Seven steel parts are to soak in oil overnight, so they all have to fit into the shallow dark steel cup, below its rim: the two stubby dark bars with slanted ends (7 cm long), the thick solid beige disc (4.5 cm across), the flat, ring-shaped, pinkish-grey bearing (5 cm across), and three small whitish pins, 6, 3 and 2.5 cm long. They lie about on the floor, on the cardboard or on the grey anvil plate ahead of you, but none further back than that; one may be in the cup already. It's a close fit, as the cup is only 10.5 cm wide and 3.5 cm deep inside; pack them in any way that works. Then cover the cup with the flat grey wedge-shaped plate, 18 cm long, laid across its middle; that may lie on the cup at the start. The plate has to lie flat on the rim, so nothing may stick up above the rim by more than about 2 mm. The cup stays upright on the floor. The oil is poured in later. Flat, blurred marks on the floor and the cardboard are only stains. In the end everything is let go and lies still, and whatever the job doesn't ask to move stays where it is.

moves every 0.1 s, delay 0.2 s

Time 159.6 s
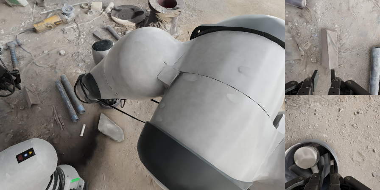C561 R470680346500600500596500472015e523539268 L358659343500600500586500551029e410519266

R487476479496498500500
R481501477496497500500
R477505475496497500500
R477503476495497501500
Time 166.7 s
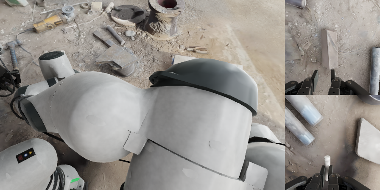C561 R434673306498596472600500494011e513547257 L358659343500600500586500551029e410519266

R515498527500487500490
R516498527500487500490
R515500527500486499490
R515500527499486499490
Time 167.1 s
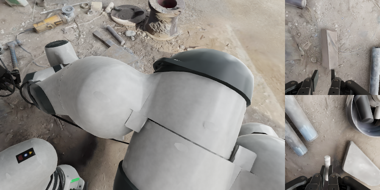C561 R441672317504596473599500514011e513548262 L358659343500600500586500551029e410519266

R515499528499487500490
R515499527499487500490
R514499524500487500490
R510500520500489499490
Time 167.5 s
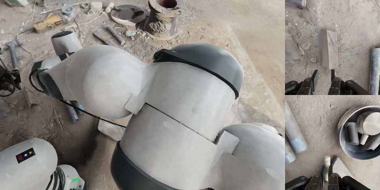C561 R447672329509596474594500533011e512551267 L358659343500600500586500551029e410519266

R508500515500492500490
R505499508499496500490
R504499507499496500490
R504499507500495500490
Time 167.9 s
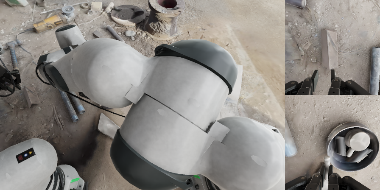C561 R452672337513596476589500546011e512552271 L358659343500600500586500551029e410519266

R504500508500496500490
R504500506500497500490
R504500506500496500490
R503500506500496499490
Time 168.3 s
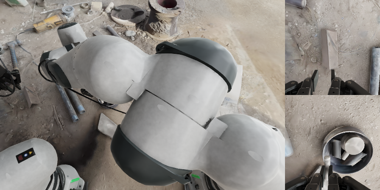C561 R453672340514596476586500550011e512553272 L358659343500600500586500551029e410519266

R503500507499497499490
R502500505
R501500502
hold
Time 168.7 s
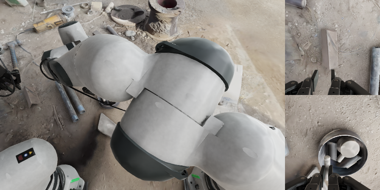C561 R455672342516596477584500554011e512554274 L358659343500600500586500551029e410519266

hold
hold
hold
R499506499500498500490
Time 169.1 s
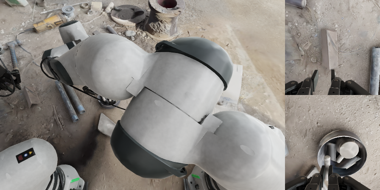C561 R455672343516596476584500554011e511554274 L358659343500600500586500551029e410519266

R499511498
R498512499
R498510500
R498506500
R499507500
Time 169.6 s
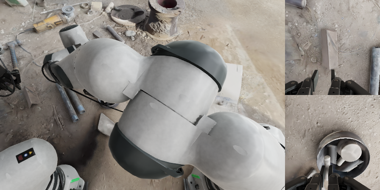C561 R455675342517596477583499556011e510556274 L358659343500600500586500551029e410519266

R499509501
R499509501
R498508501
R498506500
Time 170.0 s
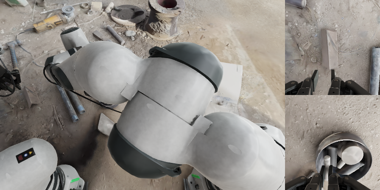C561 R455678342516596477583499556011e510557274 L358659343500600500586500551029e410519266

R498503500e496503496
Re497502496
hold
hold
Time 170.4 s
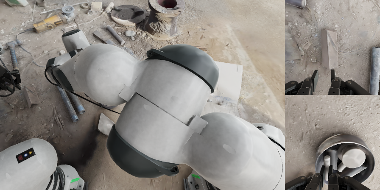C561 R455680342516596477583500556011e509558275 L358659343500600500586500551029e410519266

hold
hold
R500500500500499500514
R500500500500499500505
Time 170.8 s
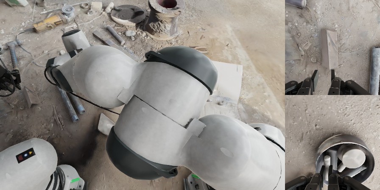C561 R455680342516596477583500556011e509558274 L358659343500600500586500551029e410519266

R500499500500500500505
hold
R502480497504499503500
R505461495507498505500
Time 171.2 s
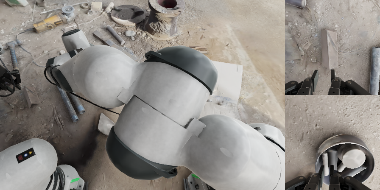C561 R455680342516596477583500556015e509557273 L358659343500600500586500551029e410519266

R511451489512496509500
R514459487514495510500
R512485492510497506500
R506498495503499501500
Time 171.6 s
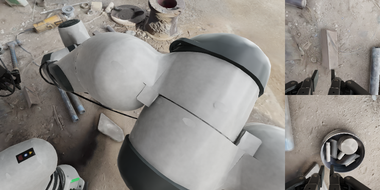C561 R455666341509598486581501559015e515546267 L358659343500600500586500551029e410519266

R500503504
R499501503
R499499498
hold
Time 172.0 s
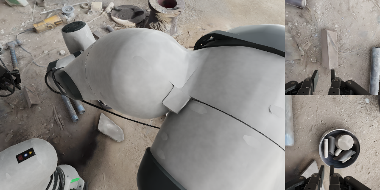C561 R458663339505600495580499561015e521539261 L358659343500600500586500551029e410519266

hold
hold
hold
hold
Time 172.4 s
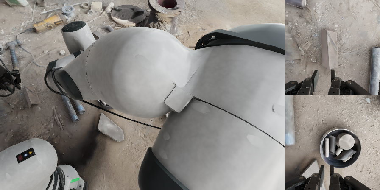C561 R458662339505600494579500561015e522538261 L358659343500600500586500551029e410519266

R503502489501497501500
R507504477501494501500
R510505469501493502500
R511504471502493501500
R511504474502493501500
R511504472502493501500
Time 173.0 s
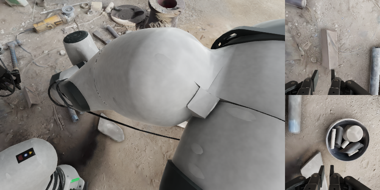C561 R460664330503600495574501567015e527534258 L358659343500600500586500551029e410519266

R510505472501493502500
R511504473501493501500
R507502485501496501500
R505502487501497501500
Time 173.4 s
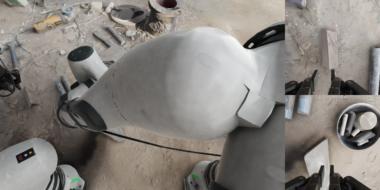C561 R464666318502600497566501575015e533529255 L358659343500600500586500551029e410519266

R506503487501497501500
R507503482501496500500
R504501489
R504500494501499500500
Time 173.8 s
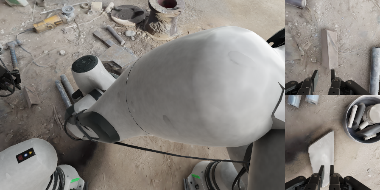C561 R466667311501600498562501579015e537527254 L358659343500600500586500551029e410519266

R504500494501498501500
R504501491
R503502493500499500500
R503501495500498500500
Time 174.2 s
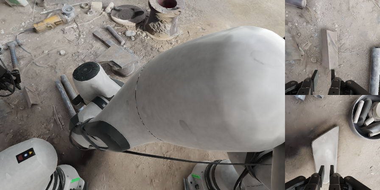C561 R468667307500600499559500581015e540525254 L358659343500600500586500551029e410519266

R503501493
R503501493501499500500
R502501496
hold
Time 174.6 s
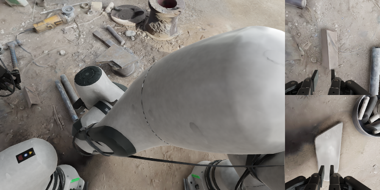C561 R469668305500600499557501582015e542525254 L358659343500600500586500551029e410519266

hold
hold
hold
hold
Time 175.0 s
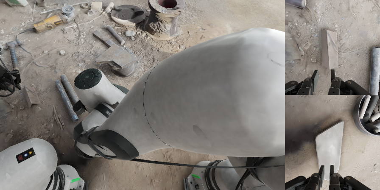C561 R469668304500600500557500582015e542525254 L358659343500600500586500551029e410519266

hold
R499506501500499500540
R497512502500499500540
R495517503500500500540
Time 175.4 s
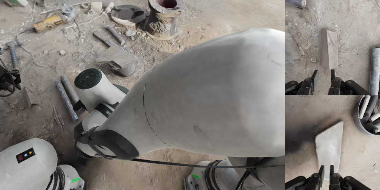C561 R469668304500600500557500582016e542525253 L358659343500600500586500551029e410519266

R494517504500500500540
R494515503499500501540
R495514503499500501540
R495515503500500500535
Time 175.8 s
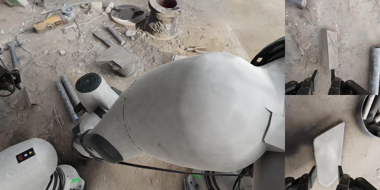C561 R468674305500600500556500583050e536528252 L358659343500600500586500551029e410519266

R494516502500500500526
R495519502500500500517
R496518502500500500507
R497515502
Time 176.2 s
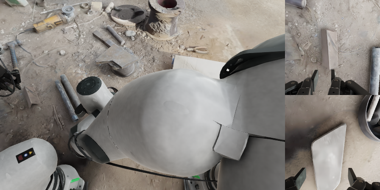C561 R466680306500600500556500583086e530531252 L358659343500600500586500551029e410519266

R497512500
R499510500
R499510500
R498509500
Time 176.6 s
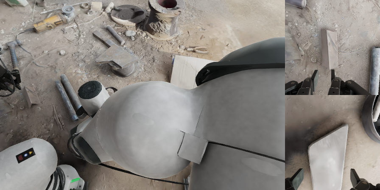C561 R466685306500600500556500583089e525535252 L358659343500600500586500551029e410519266

R498509501
R499509501
R499508500e491507495
R499505500e493506494
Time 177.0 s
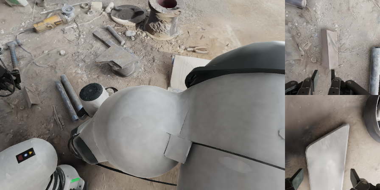C561 R466688306500600500556500583089e523536252 L358659343500600500586500551029e410519266

R498502500
hold
hold
hold
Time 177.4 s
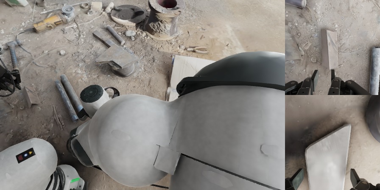C561 R465690306500600500556500583089e521538250 L358659343500600500586500551029e410519266

hold
hold
R500501500499500500460
R500501500500500500460
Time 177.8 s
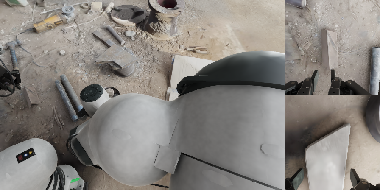C561 R466689306500600500556500583089e521538251 L358659343500600500586500551029e410519266

R500501500500500500460
R500501499500500500460
R500500500500500500460
R500500500500500500460
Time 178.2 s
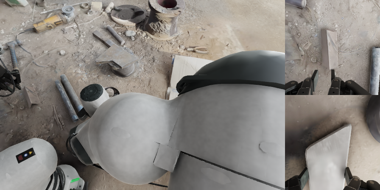C561 R465690306500600500556500583071e521538251 L358659343500600500586500551029e410519266

R500500500500500500460
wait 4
R500476501
R500452502
R496445510
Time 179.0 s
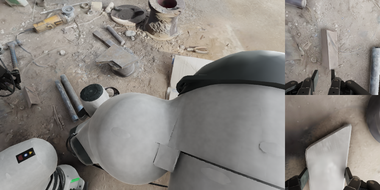C561 R466689306500600500556500583071e523537251 L358659343500600500586500551029e410519266

R494456518
R494483533
R489493535
R486494534
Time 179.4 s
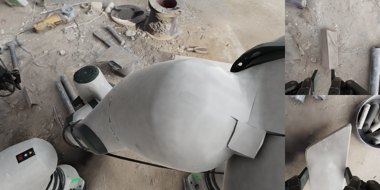C561 R465673312500600500556500583072e531531252 L358659343500600500586500551029e410519266

R486494534499499501490
R491494520
R492494517
R492494516
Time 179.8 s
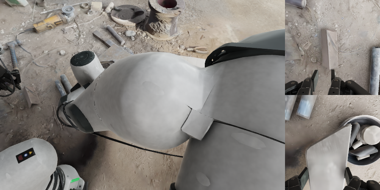C561 R461672325501600500556500583072e525535255 L358659343500600500586500551029e410519266

R490493523
R494494516
R495495509
R494494507
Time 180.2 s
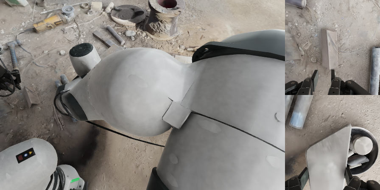C561 R459672332501600500556500583072e522538258 L358659343500600500586500551029e410519266

R494494512
R495494512
R496494509
R495494507
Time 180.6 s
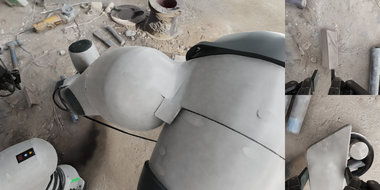C561 R458672336501600500556500583072e520539259 L358659343500600500586500551029e410519266

R495494508
R495494509
R496494506
R497494503
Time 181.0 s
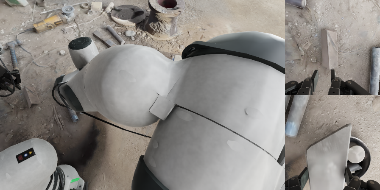C561 R457672338501600500556500583072e519541261 L358659343500600500586500551029e410519266

R498494501
R498494501
R499494501
R500497500
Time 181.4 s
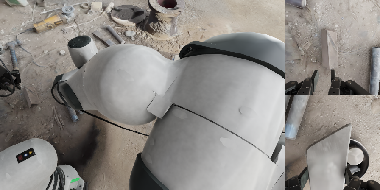C561 R456672339500600500556500583072e519541261 L358659343500600500586500551029e410519266

hold
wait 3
R506504510
R511508517501499500490
R511509518
